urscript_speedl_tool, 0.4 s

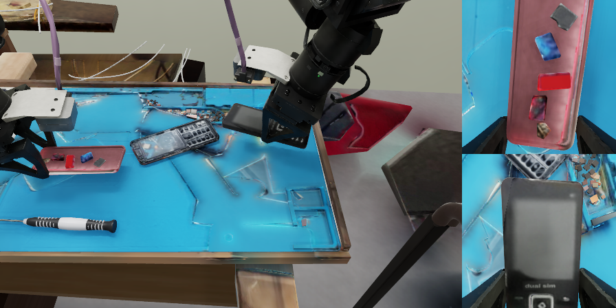R 70 361 383, -37 92 12, 33 1 95, 53. L -266 388 335, 33 94 3, 14 -1 -99, 52. Camera 429, 1 75 66, 100 -2 0

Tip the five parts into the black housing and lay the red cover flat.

speedl(in_tool([0.000, 0.000, 0.000, 0.00, 0.00, 0.00]), a=5) # right
rq_move(126) # right
speedl(in_tool([-0.005, 0.003, 0.017, -0.01, 0.00, 0.00]), a=5) # left
rq_move(126) # left
